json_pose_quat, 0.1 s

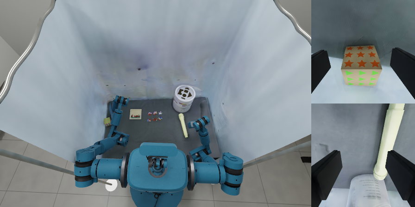R 417 -300 123, 26 5 -96, -19 98 0, 54. L 484 426 65, -13 31 -94, -92 -39 0, 72. Camera -124 6 1382, 51 2 -86, 4 -100 0
{"right": {"position": [0.417, -0.300, 0.123], "rotation": [0.132, -0.096, 0.986, 0.012], "gripper": 0.054}, "left": {"position": [0.484, 0.426, 0.065], "rotation": [0.096, -0.822, 0.544, 0.142], "gripper": 0.072}}

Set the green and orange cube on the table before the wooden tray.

{"left": {"position": [0.483, 0.427, 0.062], "rotation": [0.096, -0.820, 0.547, 0.142]}}
